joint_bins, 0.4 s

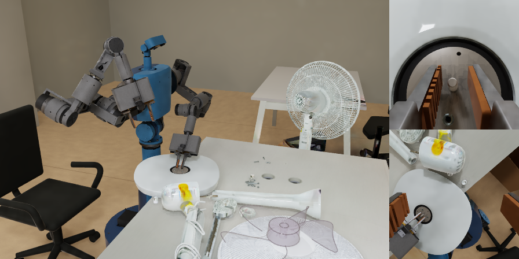R joints 66 9 -112 -57 -129 -91, 220 -484 371, 30 4 -95, -66 -71 -24, 68. L joints 21 110 -71 -67 45 -2, 248 -202 66, 2 -70 -71, -100 -2 -1, 18. Camera 863 -1675 826, -32 88 -34, 94 34 0

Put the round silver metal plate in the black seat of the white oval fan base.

128 128 128 128 128 128 255 122 128 126 124 128 126 106
